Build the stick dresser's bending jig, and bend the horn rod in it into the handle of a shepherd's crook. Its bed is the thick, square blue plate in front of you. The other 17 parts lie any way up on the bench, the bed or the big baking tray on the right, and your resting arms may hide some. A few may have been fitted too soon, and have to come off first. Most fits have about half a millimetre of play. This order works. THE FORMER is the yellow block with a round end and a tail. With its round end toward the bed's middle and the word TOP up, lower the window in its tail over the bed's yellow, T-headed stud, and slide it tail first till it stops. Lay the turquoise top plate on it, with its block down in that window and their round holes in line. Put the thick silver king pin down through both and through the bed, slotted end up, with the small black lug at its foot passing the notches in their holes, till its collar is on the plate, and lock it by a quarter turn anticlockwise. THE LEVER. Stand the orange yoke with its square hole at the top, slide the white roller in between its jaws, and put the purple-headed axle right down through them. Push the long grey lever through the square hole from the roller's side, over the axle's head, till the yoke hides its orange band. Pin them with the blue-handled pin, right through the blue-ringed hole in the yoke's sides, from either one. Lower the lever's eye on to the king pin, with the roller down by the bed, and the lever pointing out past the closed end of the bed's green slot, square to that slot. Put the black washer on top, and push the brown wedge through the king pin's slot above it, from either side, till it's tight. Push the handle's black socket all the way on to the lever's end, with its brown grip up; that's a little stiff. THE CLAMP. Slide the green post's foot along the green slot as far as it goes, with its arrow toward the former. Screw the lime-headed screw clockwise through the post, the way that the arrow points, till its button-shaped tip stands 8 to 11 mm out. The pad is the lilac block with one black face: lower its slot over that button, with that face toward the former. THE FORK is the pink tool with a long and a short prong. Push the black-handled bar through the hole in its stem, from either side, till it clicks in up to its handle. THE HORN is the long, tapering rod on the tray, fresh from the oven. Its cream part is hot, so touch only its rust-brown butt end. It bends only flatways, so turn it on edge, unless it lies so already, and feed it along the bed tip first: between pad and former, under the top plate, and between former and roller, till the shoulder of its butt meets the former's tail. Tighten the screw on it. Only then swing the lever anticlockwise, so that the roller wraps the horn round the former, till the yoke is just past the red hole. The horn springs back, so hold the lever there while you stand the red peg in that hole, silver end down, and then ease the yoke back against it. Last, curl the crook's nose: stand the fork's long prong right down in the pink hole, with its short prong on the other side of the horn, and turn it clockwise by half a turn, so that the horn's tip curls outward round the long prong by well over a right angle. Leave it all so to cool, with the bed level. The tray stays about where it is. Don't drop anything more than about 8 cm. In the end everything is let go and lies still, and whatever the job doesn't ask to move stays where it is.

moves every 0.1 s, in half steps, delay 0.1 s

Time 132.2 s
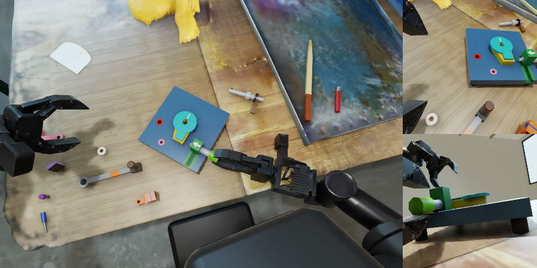C572 R510661284403499525495599484042e632631217 L426638302550579537461558428093e392568202

R512502493
R512498493
R512498491
R512498491
R512500493
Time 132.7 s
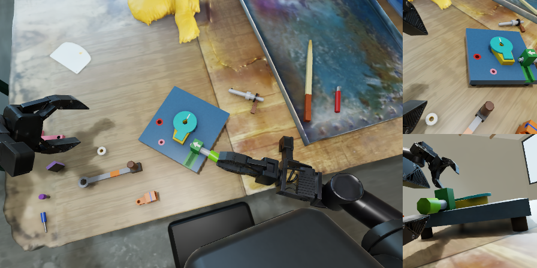C572 R513660283403499525495599484042e634628216 L426638302550579537461558428093e392568202

R510500494
R510500494
R508500494
R507500496
R510488494
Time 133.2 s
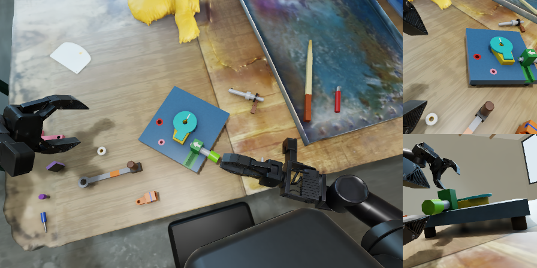C572 R515660281403500525495599484042e636625215 L426638302550579537461558428093e392568202

R514476491
R512484494
R504496499
hold
hold
